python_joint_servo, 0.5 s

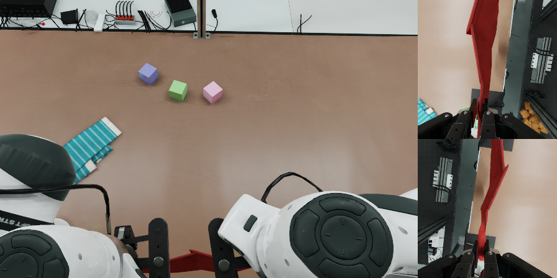R joints 31 -35 46 -93 24 70 -19, -109 -122 560, 2 -1 -100, 99 17 2, 12. L joints -95 -22 -11 -106 1 86 -21, -115 115 520, 6 -6 -100, -99 -9 -5, 13. Camera -147 -15 1145, 44 -1 -90, 1 -100 2
right.servo_j([0.533, -0.605, 0.811, -1.631, 0.426, 1.222, -0.328])
right.gripper.move(0.012)
left.servo_j([-1.663, -0.390, -0.191, -1.850, 0.015, 1.498, -0.368])
left.gripper.move(0.013)

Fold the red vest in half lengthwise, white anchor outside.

right.servo_j([0.501, -0.649, 0.828, -1.649, 0.476, 1.221, -0.179])
right.gripper.move(0.000)
left.servo_j([-1.674, -0.338, -0.168, -1.767, -0.036, 1.414, -0.295])
left.gripper.move(0.000)
